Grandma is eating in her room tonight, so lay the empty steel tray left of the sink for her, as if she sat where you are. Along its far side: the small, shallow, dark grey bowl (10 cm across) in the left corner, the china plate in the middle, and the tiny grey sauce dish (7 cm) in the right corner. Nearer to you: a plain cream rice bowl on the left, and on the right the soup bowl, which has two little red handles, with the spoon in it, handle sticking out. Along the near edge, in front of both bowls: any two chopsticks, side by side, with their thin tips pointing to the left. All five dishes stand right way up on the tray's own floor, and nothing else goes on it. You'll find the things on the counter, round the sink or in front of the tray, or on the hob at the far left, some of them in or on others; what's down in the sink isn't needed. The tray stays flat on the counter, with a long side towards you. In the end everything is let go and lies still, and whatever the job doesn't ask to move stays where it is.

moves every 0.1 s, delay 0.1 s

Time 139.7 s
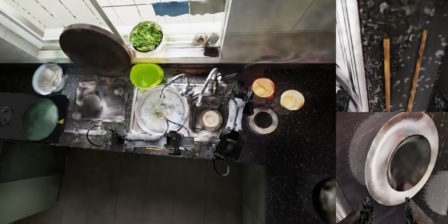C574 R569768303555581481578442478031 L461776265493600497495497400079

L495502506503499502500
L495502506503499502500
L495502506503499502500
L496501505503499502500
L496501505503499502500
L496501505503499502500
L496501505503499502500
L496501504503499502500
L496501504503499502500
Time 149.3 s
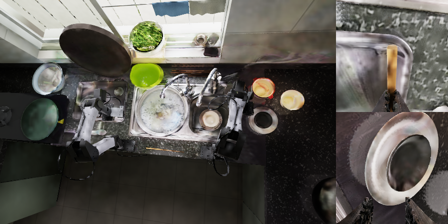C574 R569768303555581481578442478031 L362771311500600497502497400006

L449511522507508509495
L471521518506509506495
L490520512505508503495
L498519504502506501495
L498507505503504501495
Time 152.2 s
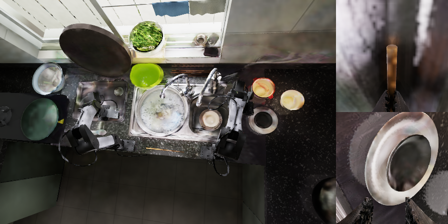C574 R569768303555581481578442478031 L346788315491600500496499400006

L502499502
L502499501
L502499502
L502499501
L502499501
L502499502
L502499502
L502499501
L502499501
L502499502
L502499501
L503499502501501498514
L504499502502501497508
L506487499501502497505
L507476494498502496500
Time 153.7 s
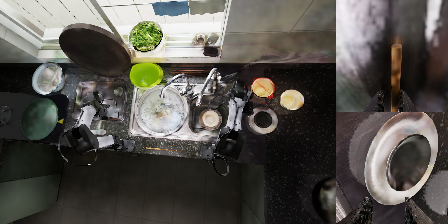C574 R569768303555581481578442478031 L346788316491600501496501400014

L515460493499499495500
L523445495502496494500
L547454488504493491500
L570471477501491488500
L581487467497491485500
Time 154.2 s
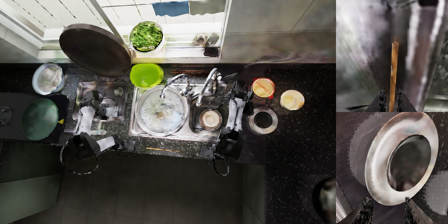C574 R569768303555581481578442478031 L356776314494600503497503400013

L580496463495489485500
L573495465494488487500
L569491468494488489500
L565486471494488491500
L563481473494488492500
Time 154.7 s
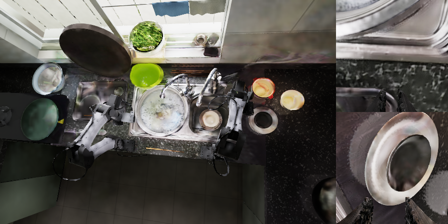C574 R569768303555581481578442478031 L382776303504600497497497400013

L561478472494489494500
L562476472494490496500
L559477468497491499500
L556478466499492501500
L554479462502493502500
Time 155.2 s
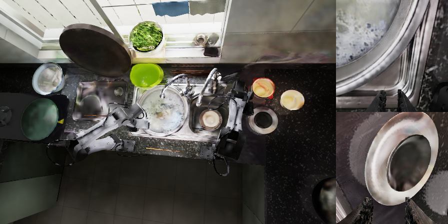C574 R569768303555581481578442478031 L408772289502600492497492400013

L554480461504494503500
L554481455506495501500
L554481450507496500500
L555484447506498497500
L556488447505499495500
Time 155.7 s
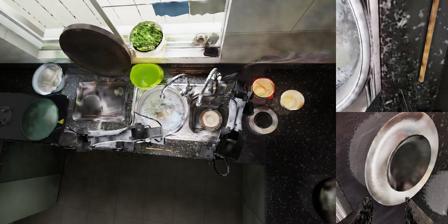C574 R569768303555581481578442478031 L430769268497600497491497400013

L541504464503498494500
L528518479501498493500
L514518493500498494500
L507517498500498497500
L507507499500499497500
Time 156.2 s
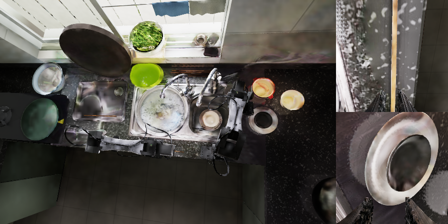C574 R569768303555581481578442478031 L437775259496600500490500400013

L508501499500500496500
L508497499500500495500
L506496499500500496500
L505496499500500496500
L505495499500500496500
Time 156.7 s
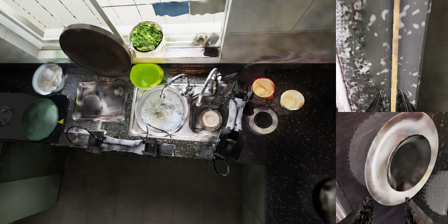C574 R569768303555581481578442478031 L437777259497600500491500400013

L505495499500500497500
L506494499500500496500
L506494498499500496500
L506494498499500496500
L506494498499500497500
L505494498499500497500
L506494498499500496500
L507501498499500496521
L509507497499500495521
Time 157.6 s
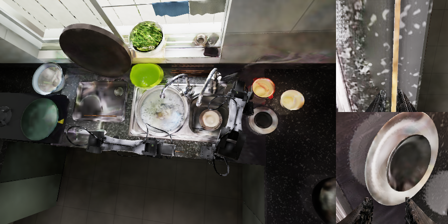C574 R569768303555581481578442478031 L437778259497600500491500400018

L509513497499500496511
L508516496499500496500
L509515497499500496500
L508513497499500496500
L509510497499500495500
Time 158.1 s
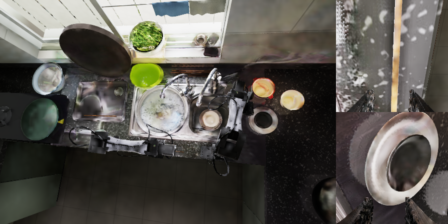C574 R569768303555581481578442478031 L437784259496600500491500400034

L508509498499500496500
L508508498499500496500
L508507498499500496500
L507505498500500496500
L507504498500501497500
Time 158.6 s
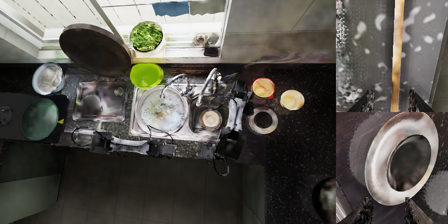C574 R569768303555581481578442478031 L437789259497600500491500400034

L506503498500500497500
L505503498500500497500
L505503498500500497500
L505503498500501497500
L505503499500501497500
L505503499500501497500
L505503498500501497500
L505503498500501497500
L505503499500501497500
L505503499500501497500
L505503498500501497500
L505503498500501497500
L505503498500501497500
L505503499
L505503499500501497500
L505505498500501497467
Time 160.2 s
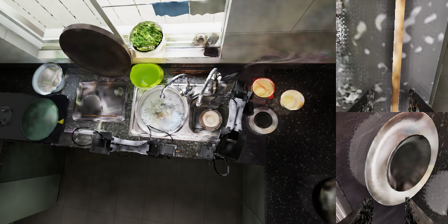C574 R569768303555581481578442478031 L437789259497600500492500400034

L505508498500501497467
L504506498499501498487
L503505497
L502505498
L502505498
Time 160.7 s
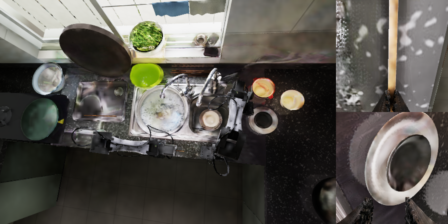C574 R569768303555581481578442478031 L438789259498600501492500400005

L503490498499500497496
L503476498499500496496
L499459504499494496496
L494443510498488496496
L477446526496475497496
L460458541495463499496
L444474551494452502496
L437485550493448504496
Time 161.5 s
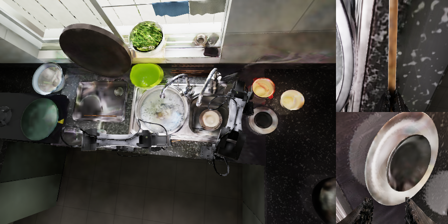C574 R569768303555581481578442478031 L430777270500600500520500402005

L441487545493445502496
L445486542494444500496
L448486536495444499496
L448487532496444498496
L449488526497445498496
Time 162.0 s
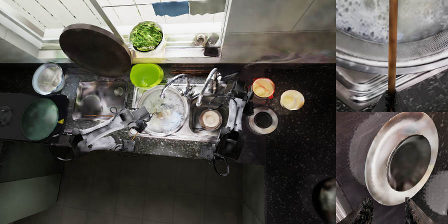C574 R569768303555581481578442478031 L406774291498600495583498445005

L449488523498445498496
L449488522499445498496
L448488521500445498496
L445487522502445499496
L443485525504445500496
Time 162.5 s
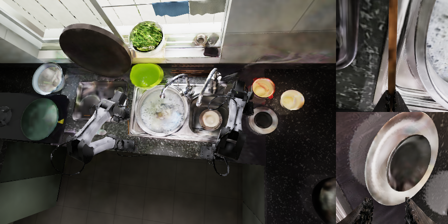C574 R569768303555581481578442478031 L384773303502600494598499520005

L438484527506444501496
L433484530507442502496
L427485527506442503496
L422486525506442505496
L421489524507448506496
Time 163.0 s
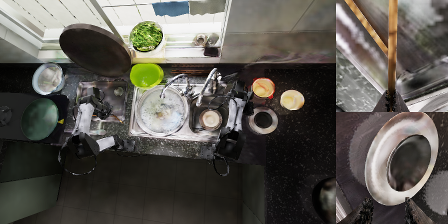C574 R569768303555581481578442478031 L359771310504600495552502585005

L421492525507454506496
L444506520507471505496
L465518517506484505496
L485519510505494504496
L495517505502498502496
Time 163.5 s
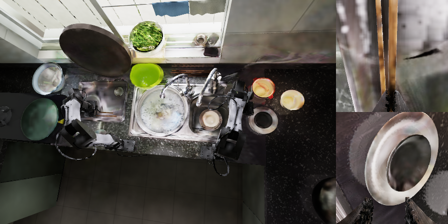C574 R569768303555581481578442478031 L337776315503600498507502600005

L497508504502499502496
L495501506503499503496
L495497506504500503496
L496496505503500503496
L497496504503500502496
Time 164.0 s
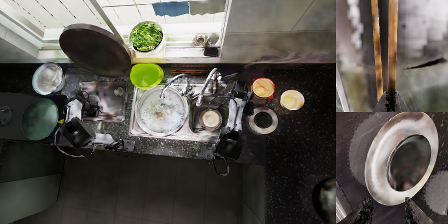C574 R569768303555581481578442478031 L337780315503600498506502600005

L497495504502500502496
L497495503502500502496
L497495503502500502496
L497495503502500502496
L497495503502500502496
L497495503502500502496
L497495503502500502496
L497495503502500502496
L497496503
R502503501501500500500 L496501506503500502496
R505506502502499500500 L495506508504500503496
R509512501 L496511507503500502496
R512516499 L498515504
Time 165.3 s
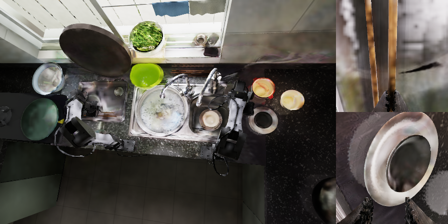C574 R570769303556581482578442478031 L336781317501600500506500600005

R513519499502499501500 L500516501
R513520500503498502500 L501517500
R512521502503498502500 L501516499
R511522503503498502500 L501514499
R509520504503498502500 L502510498
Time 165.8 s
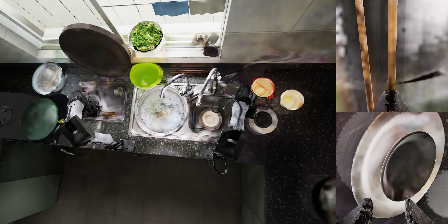C574 R575775299555582481578442477031 L336785318500600502506498600005

R508521504502498502500 L503508496498500499496
R507519504502498503500 L503507496
R506518504502498503500 L503506497
R505516503502498502500 L503506497
R504515503501498502500 L503506497
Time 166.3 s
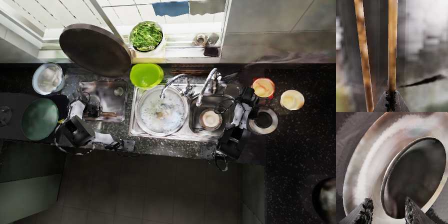C574 R578780299553582481579443476031 L336786317500600502506498600005

R503514503501498502500 L502506497
R502513503501498502500 L502506497
R503509499500499500500 L502505497
R505506497498499499500 L502504498
R505505497 L502504498
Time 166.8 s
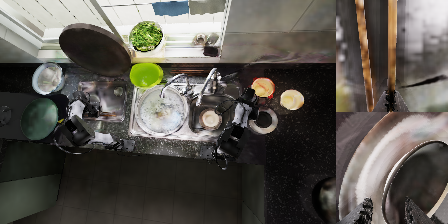C574 R579782299553583482579444477031 L336786317500600501506499600005

R504505498 L502504498
R503504499 L502504498
R503504500 L502504498
R503504499 L502504498
R503504499 L502504498
R503504500 L501503498
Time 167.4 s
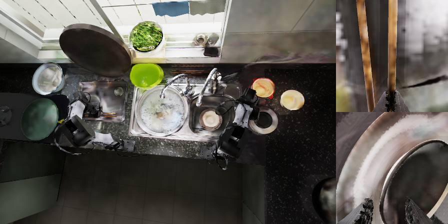C574 R579783298553583481579444477031 L336787317500600501506499600005

R502504500 L500502499
R503504500
R503504500
R503504500
R503504500
R503504500
R502503499
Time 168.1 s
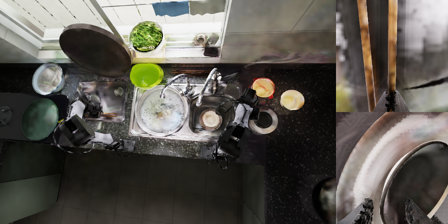C574 R579783298553582481579443478031 L337787316501600500506500600005

R501502499
hold
hold
hold
hold
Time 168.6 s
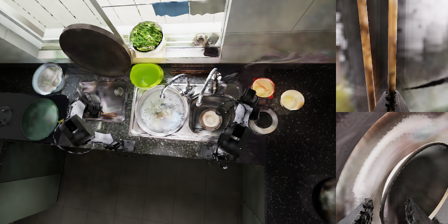C574 R580783298554582481579443478031 L337787316501600500506500600005

R499501500500500500469 L500500500500500500514
R498502500500500500469 L500500500500500500509
R497503501500500500489 L501485499500500499506
R496503502500500500495 L503471497
R496503501501500500495 L513454497502507496500
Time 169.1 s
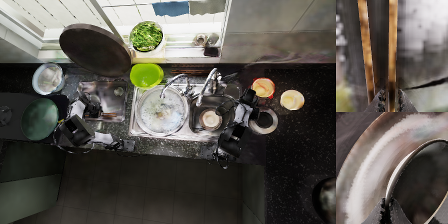C574 R580784298555581480579442478006 L337787316501600499506501600014

R496503501501501501495 L522438500506513494500
R496489501501500501495 L546440489508523492500
R495475501 L569450477508531489500
R485462502501492503495 L585460468508538486500
R476450504503485505495 L589468464507541484500
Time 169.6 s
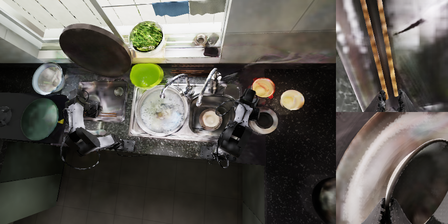C574 R580783297555581479578442479006 L347769314504600508526492596014

R459453497502472505495 L587470465508544483500
R445464487498463506495 L585470466509545482500
R438477480495458506495 L583465469511546481500
R438487476492456506495 L582460472512547481500
R444488481493456505495 L581458473511547480500
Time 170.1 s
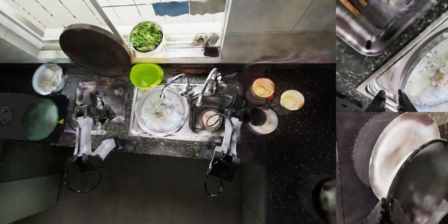C574 R564768295557582503582443508006 L376758303524596512572474564014

R447489485495456504495 L579455474512546479500
R449490488495456503495 L580455479512542478500
R449492488495455503495 L581456484511540477500
R450493490496455503495 L581457485508536477500
R451493491497456503495 L582458486506532478500
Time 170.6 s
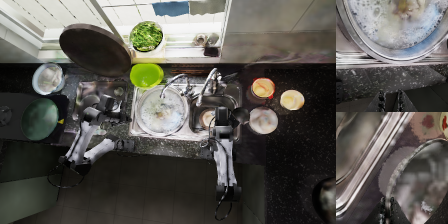C574 R545762293546583532564444553006 L404747293546589499588454509014

R451492493498455503495 L581466486504527481500
R450491496499455503495 L579470486504524482500
R447484503504454504495 L561486490504514486500
R443476511509453506495 L547500494503506489500
R441472510510453507495 L530505495502501491500
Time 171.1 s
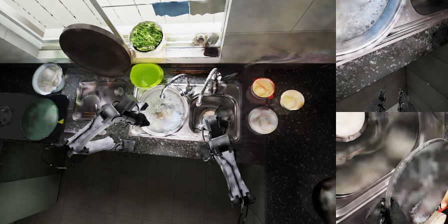C574 R528760293522583551525445580006 L429743288552583482581445479014

R439468510511452508495 L519509495500500494500
R437468506511451508495 L513503498501500495500
R437469502511451508495 L511496501501500495500
R436472496509451508495 L509493501502501495500
R436472493508451508495 L508493500501501495500
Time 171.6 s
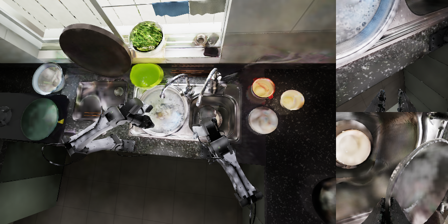C574 R511758294492583555479445581006 L434748286553582482580444479014

R436473489508452508495 L507493500501501495500
R436474485507452508495 L507493499501502495500
R434475480506452509495 L507493499501502495500
R434474477506453510495 L507493499501502495500
R431474476505456511495 L507493499501502495500
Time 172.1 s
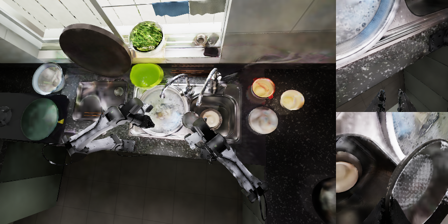C574 R492758288465585541438447558006 L434748286554582482580443480014

R430474475504458512495 L507493499501502495500
R432476481504467512495 L507493499501502495500
R436477488503476513495 L506493499501502496500
R448477494502485513495 L505494498500502497500
R458476497502491513495 L503495497500501497500
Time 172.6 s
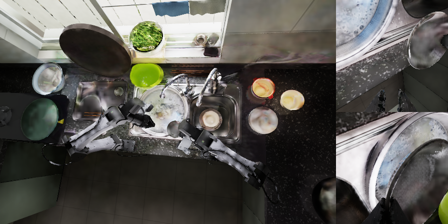C574 R473760281455586522418450529006 L435747287555582483579442479014

R471481496501494511495 L503495497
R480485494500496510495 L503495497
R485485496499497509495 L502496497
R487485496499498509495 L501496497
R487486496499498509495 L501496497
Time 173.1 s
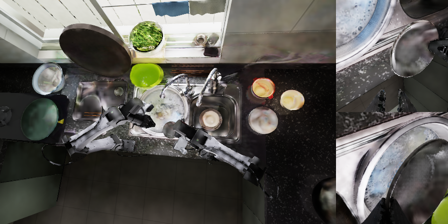C574 R468761281453586520417449525006 L435747287556581483578442478014

R487486495499498509495 L501496497
R487486496499498509495 L501496497
R488486495499498509495 L501496497
R488486495498498508495 L501496497
R488486495498498508495 L501496497
R488487495498498508495 L500497498
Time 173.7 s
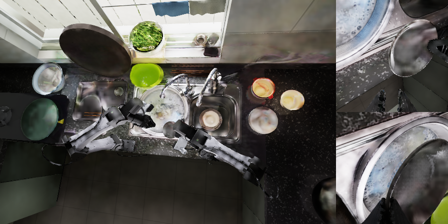C574 R468761281453586520418449525006 L435747286556581482578441478014

R488486495498498508495 L500497499
R488486495498498508495 L500497500
R488486495498498508495 L499497500
R488486495499498509495 L499498500
R488486495499498509495 L499498500
R489486495499498508495 L499498500
R490487494498498508495 L499498500
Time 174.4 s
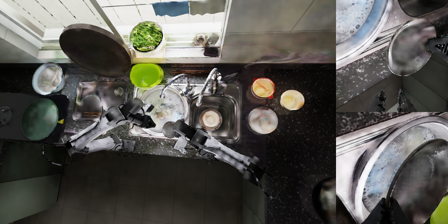C574 R467761281452586520418449525006 L436747286556581482578441478014

R490487494498498508495 L499498500
R490487494498498508495 L499498500
R490487494498498508495
R490487495498498507495
R490487495499498507495
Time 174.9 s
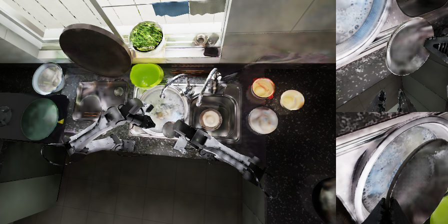C574 R467761281452586520418448525006 L436746286557580482577440478014

R490487495499498507495
R490487495498498507495
R490487495498498507495
R490487495499498507495
R491489496499498507495 L505501501501501497528
R493490496499498506495 L510502502502502494528
R494492497499499505495 L514506501502502491515
R495493498499499504495 L516508501503503489500
R496495498500499503495 L517512501503503490500
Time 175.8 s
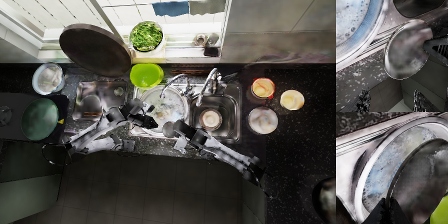C574 R467761281452586520418448525006 L437749286560578482575437477042

R496496498 L518513502503502491500
R498498499500499501495 L518516504504500495500
R499499500 L517518505504499499500
L517517505503498500500
R498498499 L515518505503498502500
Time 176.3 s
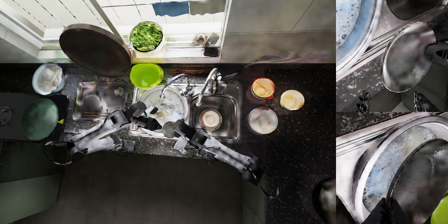C574 R467761281453586520418449525006 L442755285565574482569433474042

R498498499 L512518505502497502500
R498498499 L511516504502498502500
R498498499 L510515504502498502500
R498498499 L509514504502498502500
R498498499 L508513504502498502500
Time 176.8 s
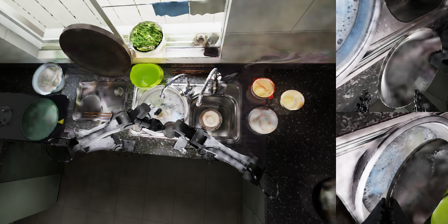C574 R467761281453586520418449525006 L445759284565574482569433474042

R498497499 L506512504501498503500
R498497499 L505511503501498503500
R497497499 L504510502501499503500
R497496498 L503509503501499503500
R497496498 L502509503501498503500
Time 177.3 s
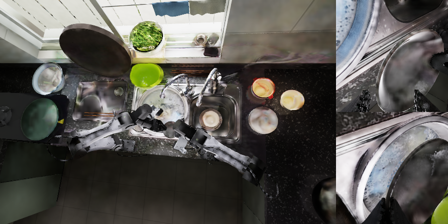C574 R468761281453586520417449525006 L447761284565574482570433474042

R497496498 L502509504501498503500
R497496498 L502508504502498502500
R497497498 L501508504502499503500
R497497498 L501508503502499503500
R497497498 L501507503502499503500
